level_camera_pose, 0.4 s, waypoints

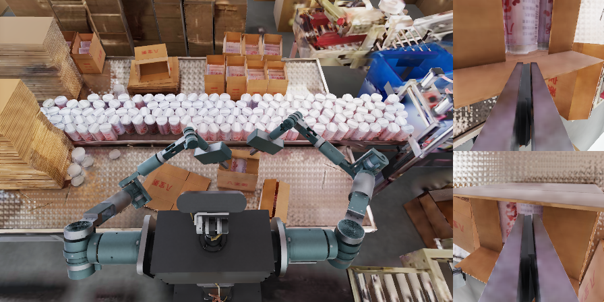R 154 1088 694, -43 90 7, 89 44 -12, 0. L 22 1088 615, 55 83 -8, 82 -56 -11, 0. Camera 1314, 2 84 54, 100 -2 0
R538772423457590507589544488000 L506772404555583492582444489000

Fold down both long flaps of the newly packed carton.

R539772430456590507589544488000 L505771397555583492583445489000
